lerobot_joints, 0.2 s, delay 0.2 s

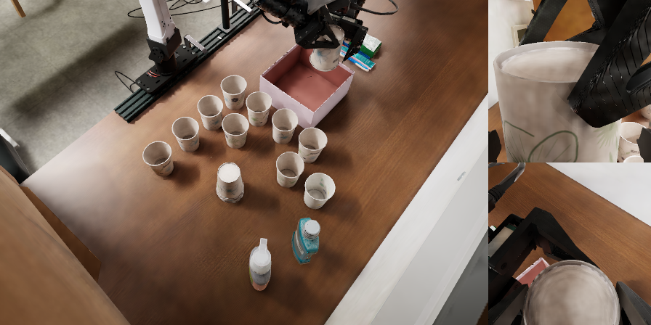R joints 15 88 82 -33 -23 -17, 410 -75 301, 58 55 -60, 69 -73 0, 54. L joints -23 111 63 47 53 1, 406 -70 251, 24 -97 -1, -97 -24 2, 91. Camera 665 -661 871, -30 35 -89, 76 65 0
{"right_j1.pos": 15.0, "right_j2.pos": 88.1, "right_j3.pos": 81.8, "right_j4.pos": -33.0, "right_j5.pos": -22.6, "right_j6.pos": -17.5, "right_grip.pos": 56, "left_j1.pos": -23.1, "left_j2.pos": 111.0, "left_j3.pos": 62.5, "left_j4.pos": 46.6, "left_j5.pos": 53.0, "left_j6.pos": 1.1, "left_grip.pos": 96}

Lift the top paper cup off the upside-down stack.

{"right_j1.pos": 15.4, "right_j2.pos": 86.8, "right_j3.pos": 80.1, "right_j4.pos": -32.1, "right_j5.pos": -22.7, "right_j6.pos": -17.2, "right_grip.pos": 51, "left_j1.pos": -23.1, "left_j2.pos": 111.0, "left_j3.pos": 62.5, "left_j4.pos": 46.6, "left_j5.pos": 53.0, "left_j6.pos": 1.1, "left_grip.pos": 96}
